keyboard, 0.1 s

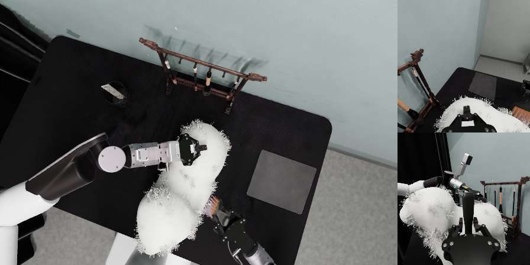R 62 693 -188, -64 -18 75, 75 9 66, 26. L 12 692 3, 87 48 10, 12 0 -99, 0. Camera 972, 0 100 7, 100 0 0

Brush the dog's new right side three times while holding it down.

R> d4 r1 w13 x26
